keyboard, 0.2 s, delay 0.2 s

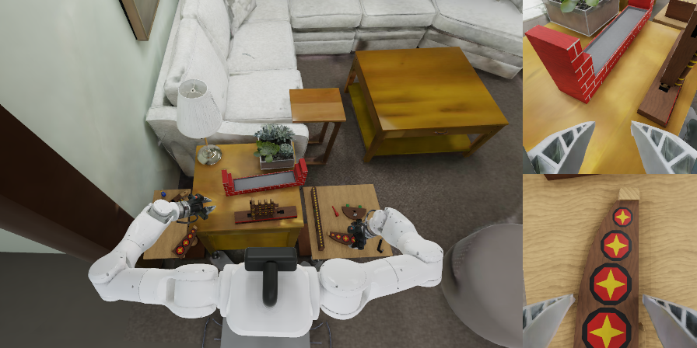R 436 1360 399, -26 96 3, 12 0 99, 72. L -259 1237 536, 58 68 45, 62 0 -79, 34. Camera 1389, -1 87 50, 100 1 0

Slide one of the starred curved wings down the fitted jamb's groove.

R> x42
